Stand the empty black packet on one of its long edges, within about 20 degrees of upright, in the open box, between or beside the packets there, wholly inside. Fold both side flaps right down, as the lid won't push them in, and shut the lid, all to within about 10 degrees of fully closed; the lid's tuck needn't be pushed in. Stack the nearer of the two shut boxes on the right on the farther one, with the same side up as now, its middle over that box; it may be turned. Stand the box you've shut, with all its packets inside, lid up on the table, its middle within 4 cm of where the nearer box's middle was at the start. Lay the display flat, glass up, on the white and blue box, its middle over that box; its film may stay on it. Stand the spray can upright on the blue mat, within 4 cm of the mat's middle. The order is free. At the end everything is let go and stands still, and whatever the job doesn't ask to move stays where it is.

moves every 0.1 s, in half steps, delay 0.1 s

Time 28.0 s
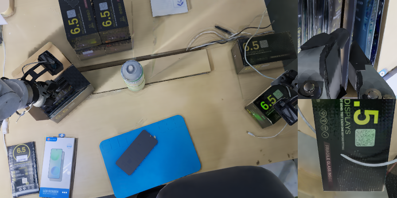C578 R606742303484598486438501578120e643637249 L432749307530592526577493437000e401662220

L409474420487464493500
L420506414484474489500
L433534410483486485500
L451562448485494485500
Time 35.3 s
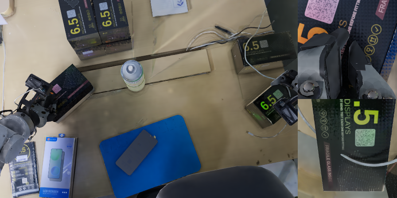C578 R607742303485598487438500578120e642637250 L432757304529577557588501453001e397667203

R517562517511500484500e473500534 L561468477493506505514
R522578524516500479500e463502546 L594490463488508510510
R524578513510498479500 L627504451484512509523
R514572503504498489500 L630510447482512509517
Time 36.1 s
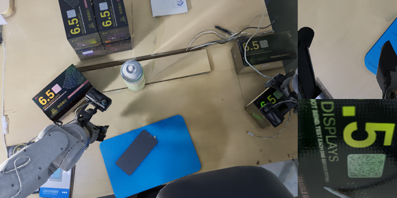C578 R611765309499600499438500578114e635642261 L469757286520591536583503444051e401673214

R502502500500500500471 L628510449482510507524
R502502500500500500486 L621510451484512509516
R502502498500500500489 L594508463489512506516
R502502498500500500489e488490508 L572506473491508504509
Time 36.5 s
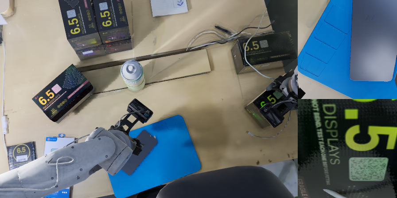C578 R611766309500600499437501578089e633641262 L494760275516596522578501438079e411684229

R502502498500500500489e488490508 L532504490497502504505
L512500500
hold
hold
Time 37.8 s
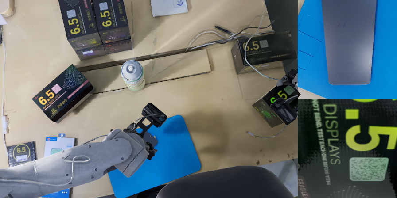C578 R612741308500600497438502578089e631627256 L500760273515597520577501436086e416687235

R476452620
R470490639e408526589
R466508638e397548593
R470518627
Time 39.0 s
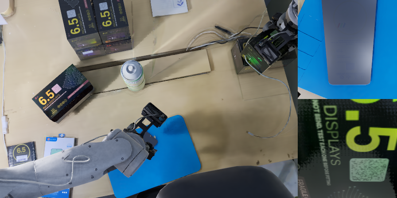C578 R604741349501600499438502578089e603642278 L500760273515597520577501436086e416687235

R491498502
R493498503
R494498501
R496498501
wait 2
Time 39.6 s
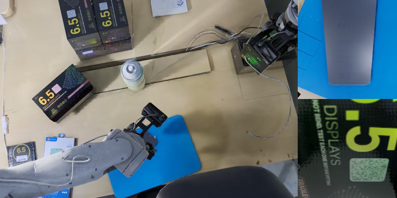C578 R603741349501600499437501578089e603642278 L500760273515597520577501436086e416687235

hold
R500500500500500500526 L495518493493500505500
R500500500500500500526 L490534486488500510500
R502500500500500500518 L485558473481500515500
L480574466476500520500
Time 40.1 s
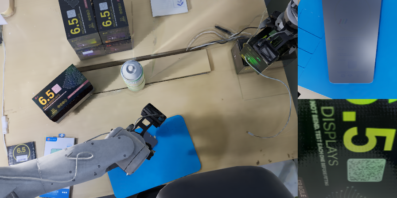C578 R602741349500600499437501578112e602641278 L498765271510598515577502436086e418688236

R504476499e484482497 L481574470479498516500
R502452498e483466493 L490566478484500511500
R467442492496508509507 L495550485491500506500e520508514
R426450480494518523507 L500538490e514502511
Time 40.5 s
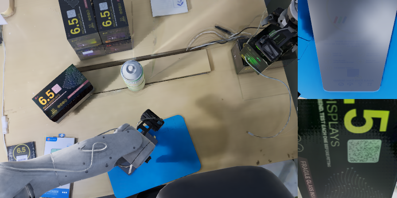C578 R601735349498600498439500579115e601638277 L495779267500600502577502436086e424692239

R395476472491522535500 L500518498500500502462
R380496467490526541500 L502506498498500500462
R377506463488528543500e505494497 L507500495498502498475
R377506463486526542500e500494498 L508502487498502498489
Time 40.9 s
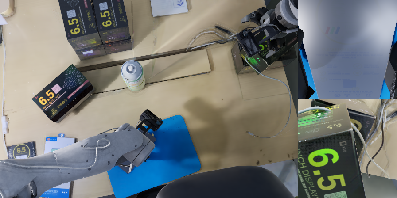C578 R578731343471595495455491589120e602634275 L493782267498600502578503437060e425691240

R381508463487524538500 L508502487498502498489
R377508461488526541500 L510504490496502497489e504494509
R377508459486526542500 L510504490e504492511
R377508459486526542500 L508504489
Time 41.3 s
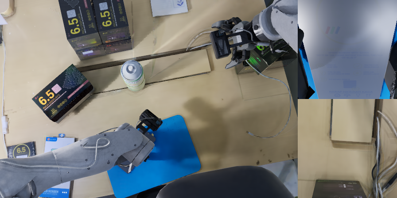C578 R551731337442581497478488597120e603634275 L493782267498600502578502437060e425691241

R377510459486526542500 L508504487
R378512455484526542500 L508504487
R384512458486524540500e518550512 L508504489
R388512457487522538500e518560514 L508504489
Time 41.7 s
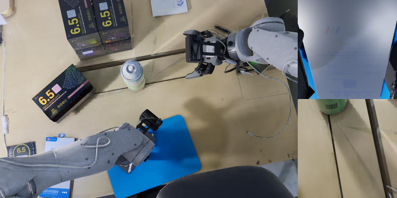C578 R525732330419559505501492600120e603638277 L493782267498600502578502437060e425690241

R413508465488520530500 L508504487
R432508471490514522500 L508504487
R464504483494506511500 L508504489
R488506488 L508504489e505496507
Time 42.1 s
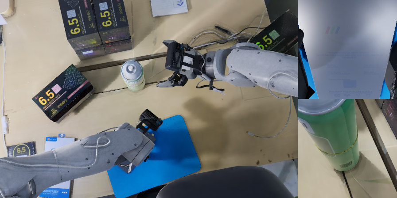C578 R508733325410543513515500599120e604647279 L493782267498600502578502437060e425690241

Re506508499 L508504487e505496507
L508504489
L508504489
L508504487
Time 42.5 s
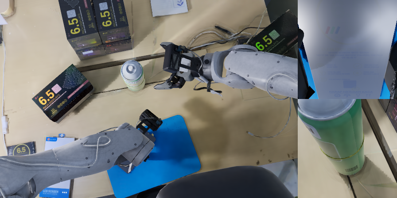C578 R507733324410542513514501599120e605648279 L493782267499600502578502437060e425689242

L510504488
L508504489
L508504489
L508504487
L508504487
L508504489
L508504489
L505484495
L500466500
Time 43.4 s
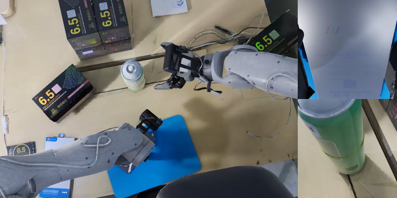C578 R508733324410542513514501599120e605648279 L494782267499600501578502437060e424688242

L472450497498492502490
L449444492497482506490
L416466480493474507490
L393490474492468509490
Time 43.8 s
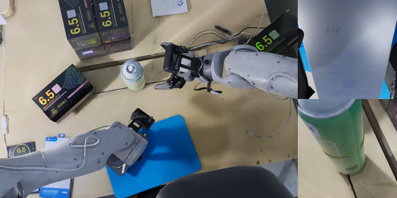C578 R508733324410542513514501599120e605648279 L486774266496600498582502443060e418683239

L378502469490462510490
L384500466490464508490
L384500468492464509490
L384500468495464507490
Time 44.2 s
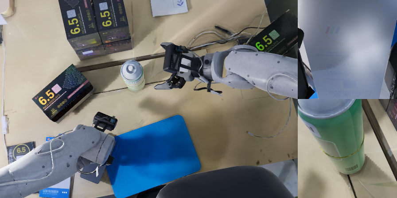C578 R508733324410542513514501599120e605648279 L461773260491599490594505466060e407677225

L384498470500464502490
L383494472507466497490
L401506475516474493490
L420518479523480488490
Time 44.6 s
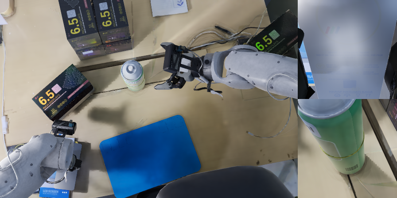C578 R508733324410542513514501599120e605648279 L437773255493599492599506490060e399670209

L457530482514490492490
L480538486502496498490
L501524494
L503508496
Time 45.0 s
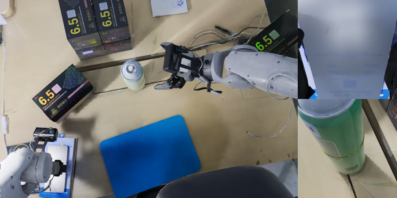C578 R508733324410542513514501599120e605648279 L429779253498600500600502496060e396667199

L504500501
L504500499
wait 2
R486508497 L502500500500500500525
R473516493 L502500500500500500525
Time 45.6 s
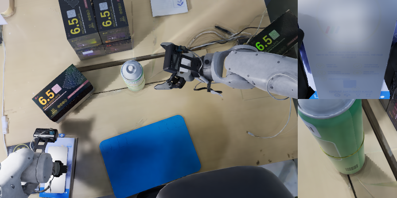C578 R507733324410542513515501599120e604649279 L429780252498600500600502496063e397667200

R453526489 L502500500500500500518
R443532491
R442530493 L504476503498502502505
R449526499e468538508 L505454505497504504500
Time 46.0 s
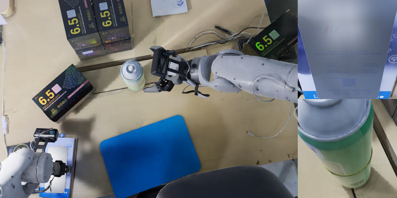C578 R499739323410542513515501599120e598653281 L429779252498600499600502496084e397667201

R455520504e475536505 L504474531495520513525
R460518505 L507504548488534522523
R475510501500500502460 L500492575505540505519
R490504498500500502460 L485466593523542486509
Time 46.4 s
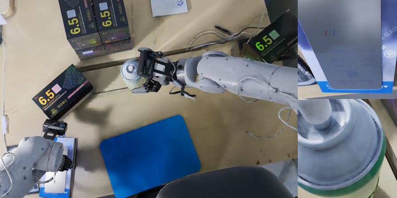C578 R491743324410542513515501599114e593659282 L431775259490599496597509478110e398669206

R498500502500500500460 L460448594532536482507
R498498502500500500462 L460444592535534478500
R498498502500500500474 L457442588533532478500
R498498502502500500480 L457440588533530478500
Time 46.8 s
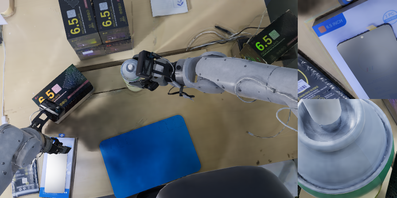C578 R490743324410542513515501599070e593660282 L427765277508598518587501450118e397665203

R500498500502500500480 L458442584533528476500
R500498500500500500480 L457446577531526477500
L462454564526520482500
L469460555521518484500
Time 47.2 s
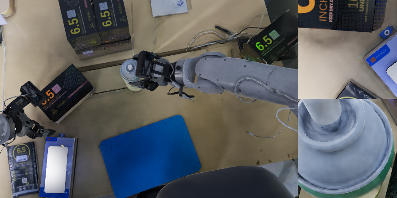C578 R490743323410542513515501599070e592659282 L421754293532588534573500432118e396663202

L482480531512510492500e502516511
L487496514e502512500
hold
hold
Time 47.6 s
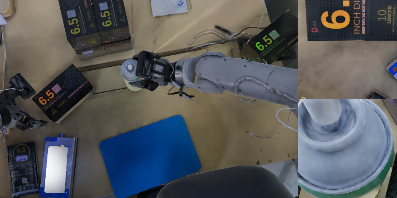C578 R490743323410542513515501599070e592659282 L418750298539584539569501428118e397665203

hold
hold
R501478494
R502458488500498500490
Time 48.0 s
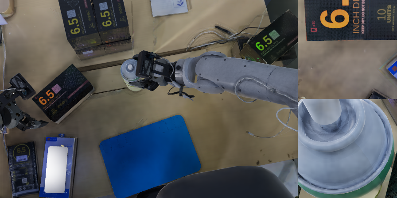C578 R490743323410542513515501599070e593658282 L418750298539584539569501428118e397665203

R508458455500494502490
R517470422498490502490
R521488396496488501490e555486490
R523494397496488501490e557498488
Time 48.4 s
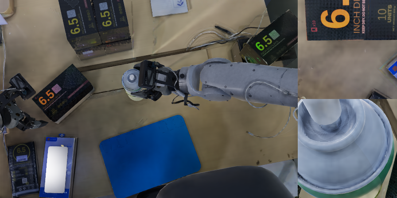C578 R492736311410543508509502600070e599652281 L418750298539584539569501428118e397665203

R524496395493488503490
R524496393495488503490
R524498393496488501490
R525498391496488501490e543508488
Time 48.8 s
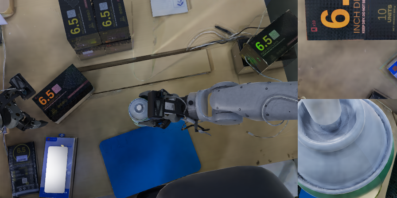C578 R497736290409542498500504600070e608651279 L418750298539584539569501428118e397665203

R522496392496488501490e545516486
R522496392493490503490
R518508406495490503490
R517520418496490501490
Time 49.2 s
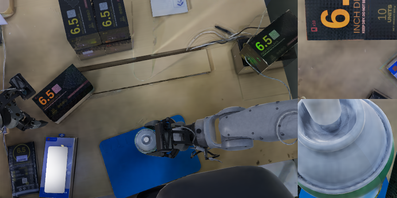C578 R501736268410541490492506599070e614653277 L418750298539584539569501428118e397665203

R512530449496494499490
R505536474e504538501
R501524492e504530501
R500508498
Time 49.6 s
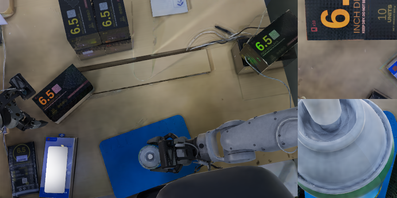C578 R503742259410541486488508599070e615657277 L418750298539584539569501428118e397665203

hold
hold
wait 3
R500498500500500502540 L497522495505498495500
R500498500500500502540 L495546493510496488500
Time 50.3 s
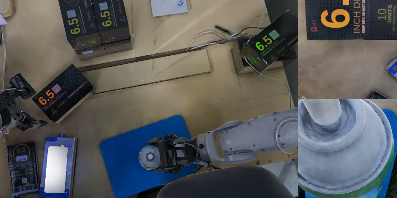C578 R503742259410541486488508599074e615659277 L418750299539583540569502428118e397666203

R502504500500500498540 L493584482514496482500
R502504498500500498522 L493606480516496479500
R500502498500500500508 L506602491509496485500
L521582510503496494500
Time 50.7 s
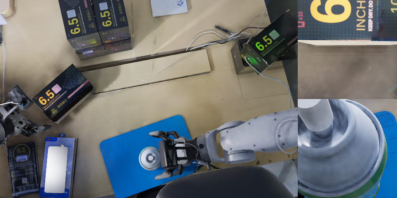C578 R503742260410541486488508599119e616658277 L417766297548572550571501430118e398672205

R518486501 L536544527
R536468505 L534526525
R554448516 L517510517500500500460
R565438524500504498500 L507502507500500500460
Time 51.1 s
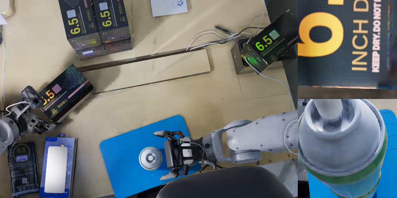C578 R508738259410540485487509599120e621655274 L423775302548571551572501431117e401679211

R563432556503510496500 L504500503500500500462
R556428580505514497500e581462428 L502500500500500500462
R548430603505518495500e568474431 L502500500500500500462
R540430611505522495500
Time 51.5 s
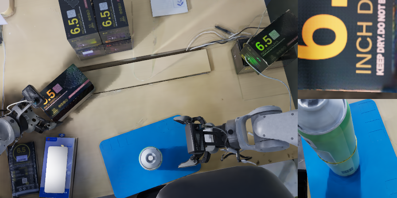C578 R520725270411544490493509599120e635645262 L423775302548571551572501431115e401679211

R537430617507522493500
R540432615505520493500
R540432615507520493500e518488471
R540432615508520491500e514492478
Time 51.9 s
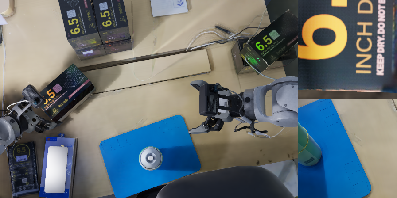C578 R529713293413549504508507599120e641639254 L423775302548571551572501431115e401679211

R540430613505520493500
R540432613505520493500
R537436607505518493500
R534440600505516493500
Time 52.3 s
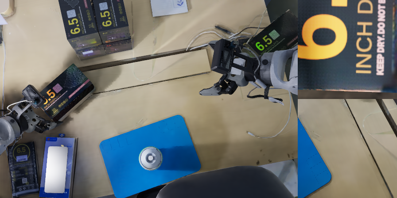C578 R537700315417554517523504597120e641636252 L423775302548571551572501431115e401679211

R528454580503512493500e488492510
R521464561503510494500e492500509
R509482530
R502496509
